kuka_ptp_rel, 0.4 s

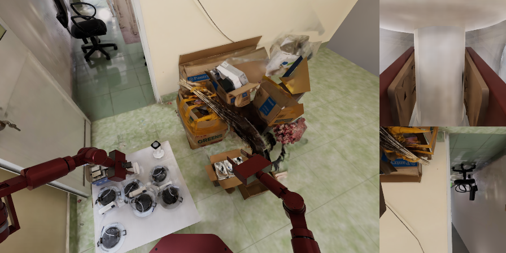R joints 117 -96 -76 -74 56 41 105, 586 -218 184, 78 43 -46, -46 89 4, 74. L joints 16 66 3 -48 -96 40 61, 570 335 27, 8 -34 -94, -97 -24 0, 23. Base. Camera 275 1 874, 57 0 -82, 0 -100 -1

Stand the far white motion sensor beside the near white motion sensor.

L: PTP_REL {A1 0.01, A2 -0.45, A3 -0.03, A4 -1.26, A5 0.75, A6 -0.02, A7 -1.27}
L: GRIP(9.5)
